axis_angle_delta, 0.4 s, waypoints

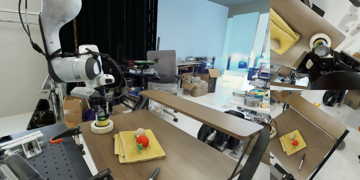R 493 285 72, 15 9 -98, -49 87 0, 65. Camera 255 -410 391, 52 82 -25, 85 -53 0

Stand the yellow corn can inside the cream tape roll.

position: -0.1 0.0 -1.3; rotation: -0.42 0.62 -0.67 0.1; gripper: 2.5
